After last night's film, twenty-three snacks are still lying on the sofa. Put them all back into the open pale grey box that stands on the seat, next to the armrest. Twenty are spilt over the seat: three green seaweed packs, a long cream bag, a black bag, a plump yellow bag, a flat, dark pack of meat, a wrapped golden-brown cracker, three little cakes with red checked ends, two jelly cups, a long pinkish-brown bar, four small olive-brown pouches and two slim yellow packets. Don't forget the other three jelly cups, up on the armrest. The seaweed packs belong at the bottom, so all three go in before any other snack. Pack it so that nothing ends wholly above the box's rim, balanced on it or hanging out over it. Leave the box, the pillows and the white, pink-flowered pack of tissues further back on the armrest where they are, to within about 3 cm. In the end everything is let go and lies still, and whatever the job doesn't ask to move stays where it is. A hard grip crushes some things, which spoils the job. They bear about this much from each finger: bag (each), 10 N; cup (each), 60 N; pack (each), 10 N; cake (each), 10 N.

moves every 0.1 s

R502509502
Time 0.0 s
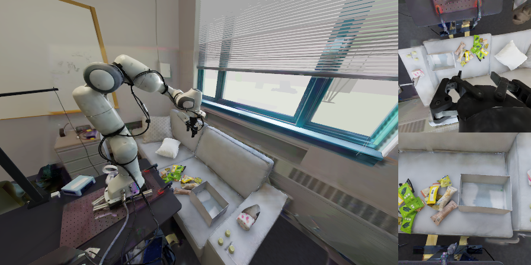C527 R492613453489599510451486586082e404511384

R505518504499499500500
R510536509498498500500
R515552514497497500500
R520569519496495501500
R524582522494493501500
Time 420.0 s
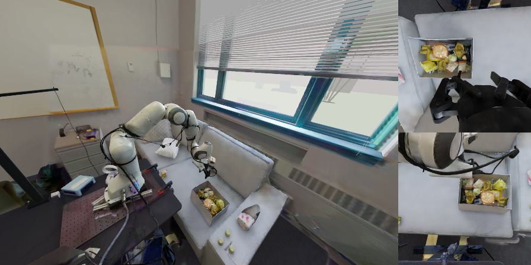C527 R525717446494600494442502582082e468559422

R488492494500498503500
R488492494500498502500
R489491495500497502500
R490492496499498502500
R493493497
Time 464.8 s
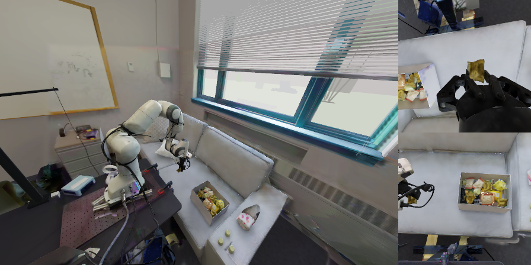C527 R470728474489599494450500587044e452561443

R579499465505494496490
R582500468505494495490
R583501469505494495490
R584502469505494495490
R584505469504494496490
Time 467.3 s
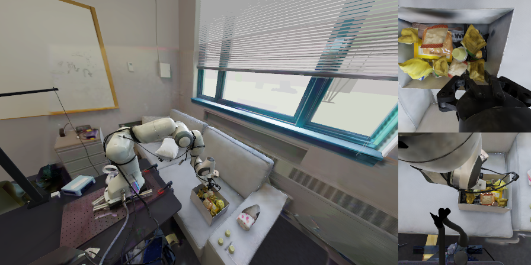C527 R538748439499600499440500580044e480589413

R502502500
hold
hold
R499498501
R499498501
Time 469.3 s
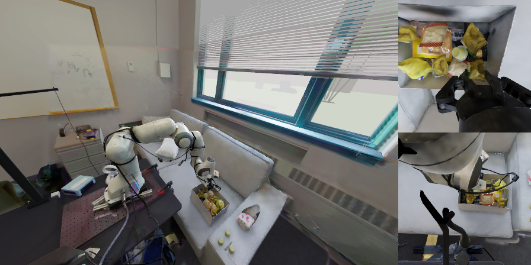C527 R538748440499600500440499580050e480589413

R500485499
R499472499
R497462500
R487450502498501502531
R478441504496501504531
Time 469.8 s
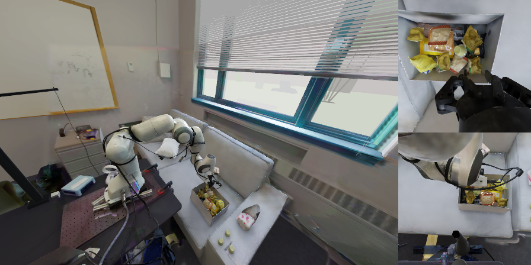C527 R538738441500600500439500580058e479580413

R467440507495501506528
R459440508493502507520
R460449507494502506512
R463456505494502505500
R471468501496502504500
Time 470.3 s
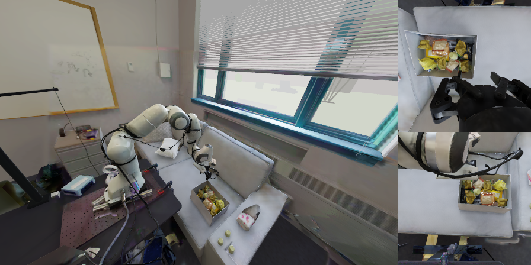C527 R527719445494600495438500579082e472562416

R479477499497503503500
R487487497498503503500
R493494497498503502500
R497498498498503502500
R499499500499503501500
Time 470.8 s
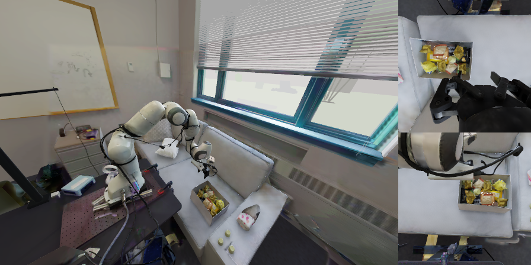C527 R522715445493600494438501579082e469556417

R500499500499503501500
R501499501
hold
R501499502
R502500502
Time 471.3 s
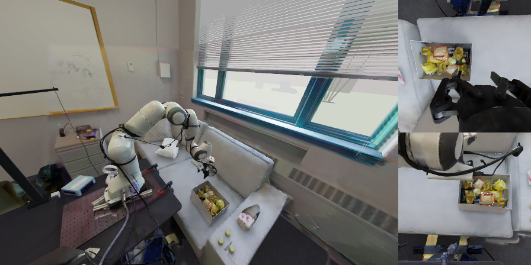C527 R522715445492599493440501580082e469556417

R502501502
R503501501
R502502501
R502502500
R501502500
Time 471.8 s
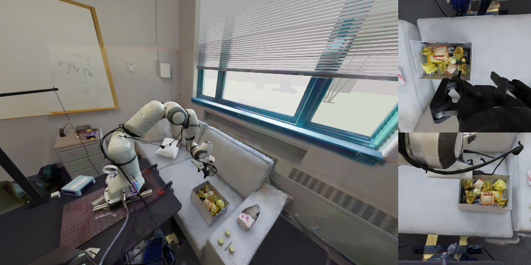C527 R522714445492599493441501581082e469556417

R500503500
R500503500
R503503492500500500480
R506504483500501500480
R511506464500503499482
R515507450501504499491
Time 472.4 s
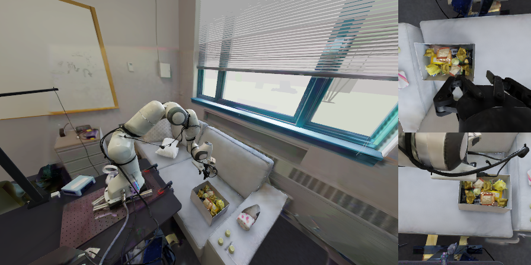C527 R524715441492599492442502582062e469556416

R520509432502506498500
R522510422503508497500
R524510416504509496500
R523510415504510496500
R523510416504511496500
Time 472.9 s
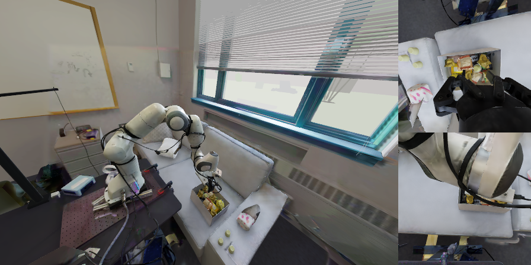C527 R533718408493599493455503589062e475558401

R524510418504512495500
R526511420504512495500
R528512420504512495500
R530513420504511495500
R531513420504510495500
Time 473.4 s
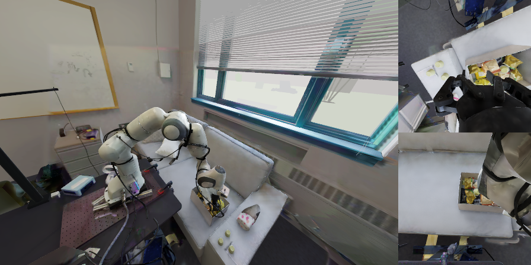C527 R541720375495600496472503596062e478562383

R532514421504509495500
R532515423504508496500
R529522432504505497500
R527529440504502498500
R522538459503499498500
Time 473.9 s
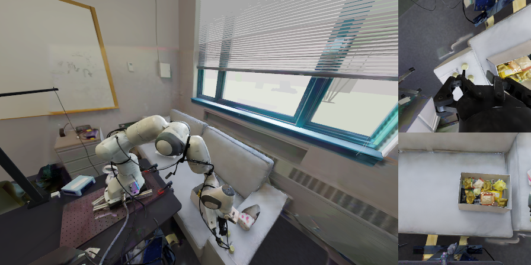C527 R548725345498600497483502598062e479571367

R518545474503498499500
R513542490503498499500
R511536498502498499500
R510523501502498498500
R509512501502498498500
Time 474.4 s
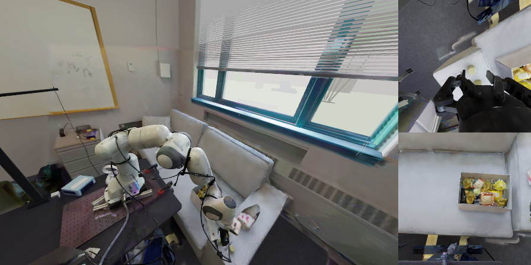C527 R551737340498600498482502598062e481583363

R508505501502498498500
R506502501502498498500
R504501501
R503502501
R502502501
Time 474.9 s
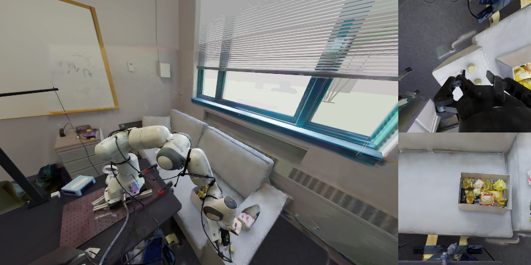C527 R552737340499600499481501598062e481585363

R501502500
R501502499
hold
hold
hold
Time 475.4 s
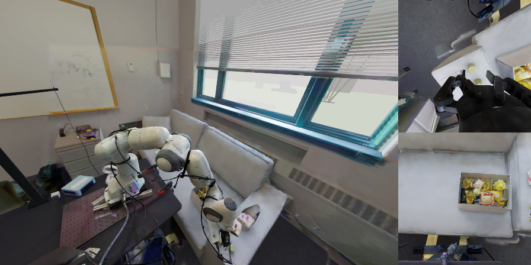C527 R552738340499600500481500598062e480585362

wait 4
R500502498
R501505497
R501506496
R501508494
R501509493
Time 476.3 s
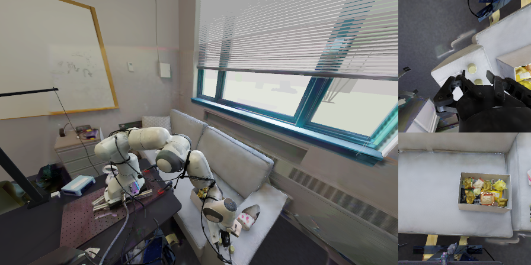C527 R552739340499600500481500598062e480586362

R502508492
R502509493
R501510495
R501510497
R500511498
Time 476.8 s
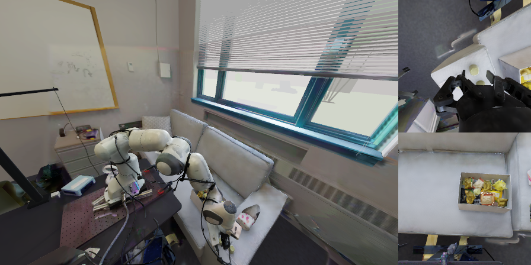C527 R553742339500600500481500598062e480590361

R501510498
R501510498
R501510497
R501511498
R501509498
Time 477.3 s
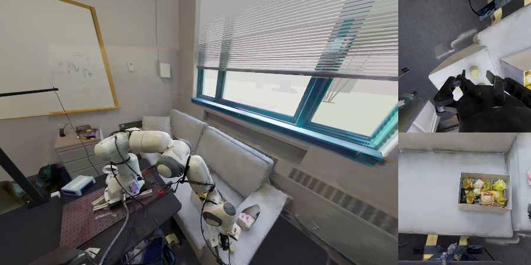C527 R552746339500600500481500598062e480593361

R501509498
R501509498
R501509498
R501509498
R501509498
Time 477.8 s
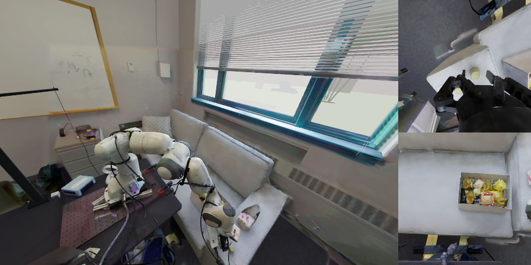C527 R552749339500600500481500598062e480596361

R502508498
R502506498
R502503498
R501502498
R501500498
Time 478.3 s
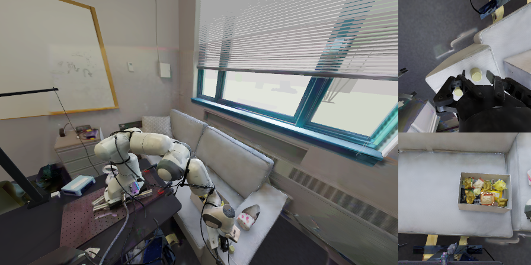C527 R553750338500600500481500598062e480598361

hold
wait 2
R498501499
R498500499
hold
hold
